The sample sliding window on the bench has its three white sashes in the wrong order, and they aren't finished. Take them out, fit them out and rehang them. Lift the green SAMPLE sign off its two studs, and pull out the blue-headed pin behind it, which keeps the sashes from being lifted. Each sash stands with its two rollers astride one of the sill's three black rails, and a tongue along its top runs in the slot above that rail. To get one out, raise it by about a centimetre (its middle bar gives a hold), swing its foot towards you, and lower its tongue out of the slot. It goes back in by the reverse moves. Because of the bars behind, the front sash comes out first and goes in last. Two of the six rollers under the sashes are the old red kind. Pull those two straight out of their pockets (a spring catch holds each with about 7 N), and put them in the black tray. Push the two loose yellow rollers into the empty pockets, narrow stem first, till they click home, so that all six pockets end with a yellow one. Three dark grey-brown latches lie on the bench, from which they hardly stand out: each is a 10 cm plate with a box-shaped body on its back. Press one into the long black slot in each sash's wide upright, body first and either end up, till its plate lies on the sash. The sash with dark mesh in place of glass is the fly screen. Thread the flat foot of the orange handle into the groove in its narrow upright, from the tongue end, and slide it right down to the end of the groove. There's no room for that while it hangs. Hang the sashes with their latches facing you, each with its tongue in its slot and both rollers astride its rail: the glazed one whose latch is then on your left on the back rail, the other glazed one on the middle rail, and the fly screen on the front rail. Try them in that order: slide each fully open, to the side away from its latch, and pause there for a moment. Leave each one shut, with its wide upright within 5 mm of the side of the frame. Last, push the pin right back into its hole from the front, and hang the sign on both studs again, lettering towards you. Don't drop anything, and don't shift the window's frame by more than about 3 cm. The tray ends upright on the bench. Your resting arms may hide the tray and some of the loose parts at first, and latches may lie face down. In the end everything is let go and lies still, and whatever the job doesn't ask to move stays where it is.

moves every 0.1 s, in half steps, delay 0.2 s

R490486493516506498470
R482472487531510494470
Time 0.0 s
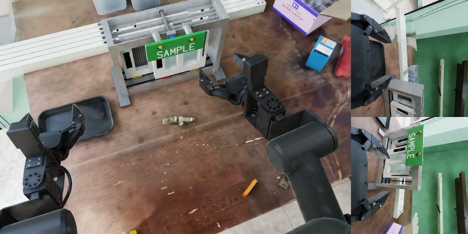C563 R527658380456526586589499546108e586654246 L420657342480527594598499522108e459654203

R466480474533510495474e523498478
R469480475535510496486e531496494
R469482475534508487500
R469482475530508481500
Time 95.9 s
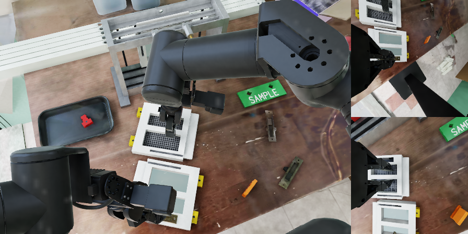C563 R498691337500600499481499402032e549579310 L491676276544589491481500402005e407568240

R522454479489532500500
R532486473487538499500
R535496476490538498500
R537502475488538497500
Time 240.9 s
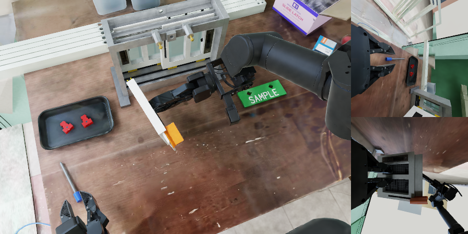C563 R482659340407516467490402481016e576605310 L435681287450546573582500557037e405616197

R511498520468524512490
R509498519468524512490
R512498518468526512490
R512496518468526512490 Le505506485
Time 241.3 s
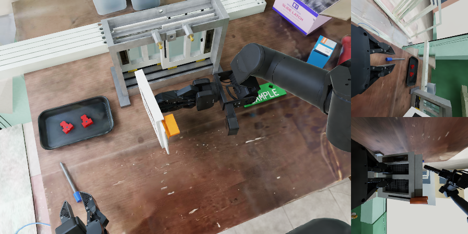C563 R483660343402503481496400504016e579612307 L435681286449546573582500557037e405616196

R512496518470526513490 Le505506485
R510498517470524513490
R511498516470524513490
R512498518470526513490
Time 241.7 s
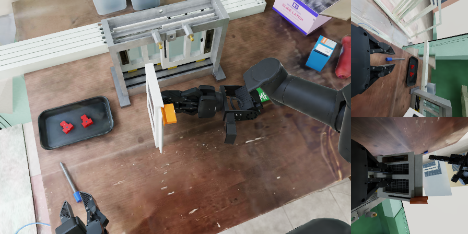C563 R485661347400494499505403525016e588619302 L435681286450546573582500557037e406617194

R512498516470526513490
R511498514470524513490
R511498514470524513490
R511496514470526513490 Le505506485
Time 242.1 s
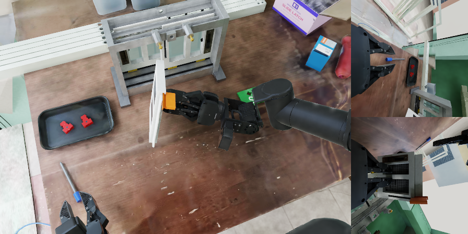C563 R487662350403489520519412543016e596624296 L435681286449546573582500557037e406617194

R510498513473526512490 Le506506483
R509496510473524512490
R510496513472524514490
R511494516472524514490e522516470
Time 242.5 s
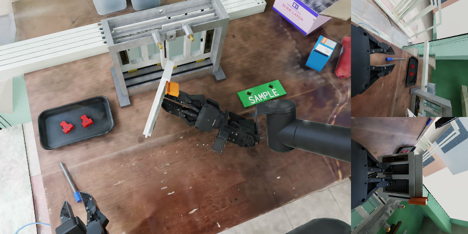C563 R489664354409489540534424555016e603627291 L435681286450546573582500557037e407618193

R509496515473526512490e519516471
R511494516473526512490
R510492513472526514490
R509492515474526515490
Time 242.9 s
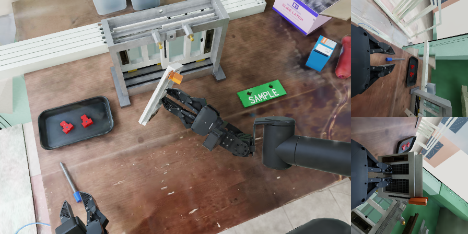C563 R492666357419493559550439562016e607630286 L435681286449546573582500557037e407618192

R507492514475524513490 Le507506485
R504492515473524512490 Le507506485
R502488514474524515490
R502486516474526515490
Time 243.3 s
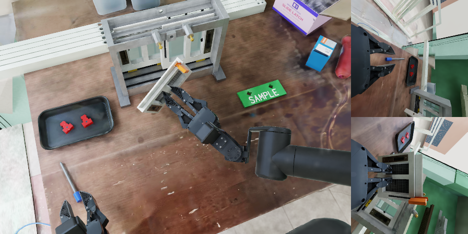C563 R495669361432502574565456561016e608632283 L435681287450546573582500557037e407618191

R503490517475526513490
R502486516476524514490
R503488517475524513490
R503488517475526513490
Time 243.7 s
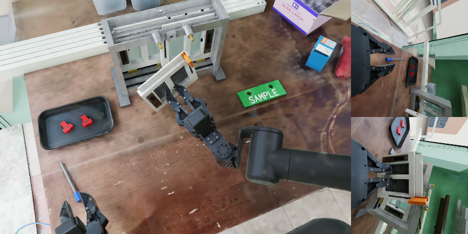C563 R497670363445513583578471556016e607633282 L435681286449546573582500557037e407618191

R503486519478524514490e473518492 Le506506487
R499486517481520513490e473518492 Le507506485
R502488514484518511490
R502486514485518509490
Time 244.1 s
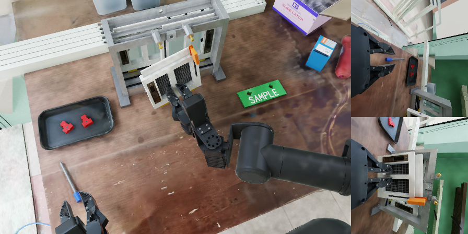C563 R499672366461527588589488544016e602636281 L434681286449546573582500557037e408619190

R502488516483518510490
R501484518485516509490
R500480515495510506490
R498482510
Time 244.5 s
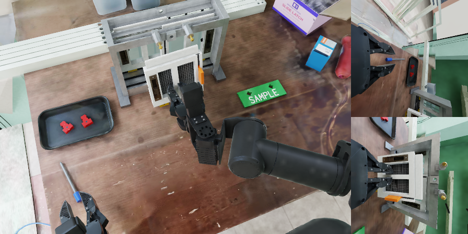C563 R500673368470538588594497533016e598638281 L435681286449546573582500557037e408619189

R498486505
R498486505
R498486505
R498488505
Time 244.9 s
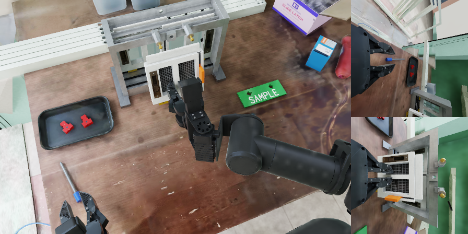C563 R500673369472540588595499530016e596639281 L435681286449546573582500557037e408619189

R498492504
R499494502
hold
hold
